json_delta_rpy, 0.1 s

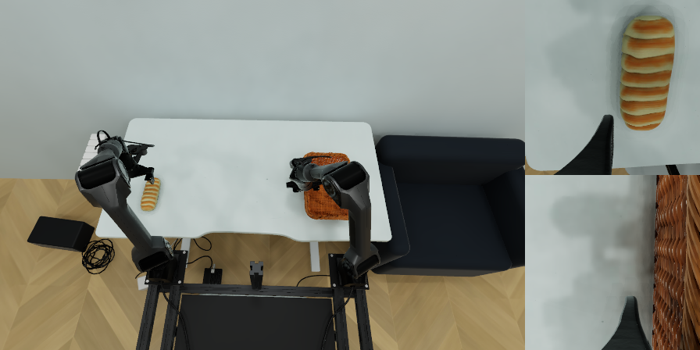R 325 -193 57, 18 -27 -95, 0 -96 28, 54. L 305 460 129, -2 -1 -100, -1 -100 1, 85. Camera -152 -4 1084, 46 0 -89, 2 -100 2

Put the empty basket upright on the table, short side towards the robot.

{"right": {"position": {"x": 1.0, "y": 4.3, "z": 18.1}, "rotation": {"roll": -0.1, "pitch": -0.2, "yaw": 0.0}, "grip": 0.55}}
